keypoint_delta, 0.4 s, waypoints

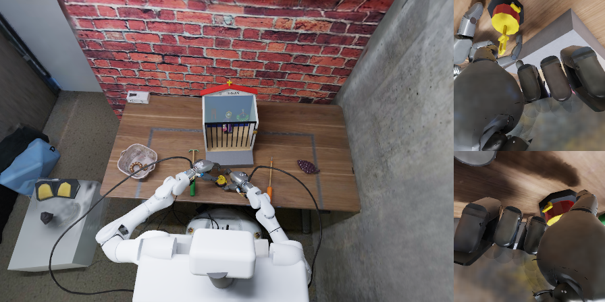R 21 1438 542, -59 80 7, -11 0 -99, 79, tips -31 -112 251, -29 -205 251, -3 -137 150, 18 -140 143, 34 -152 127. L -26 1348 550, 49 87 -6, 13 0 99, 37, tips -47 143 238, -47 189 238, -19 146 142, 0 151 132, 19 159 122. Camera 1457, 2 89 46, 100 -2 0

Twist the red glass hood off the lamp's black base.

R490513502498499493500499502t500500500m500500500 L500500500499500495500499504t500500500i500501500r500500500
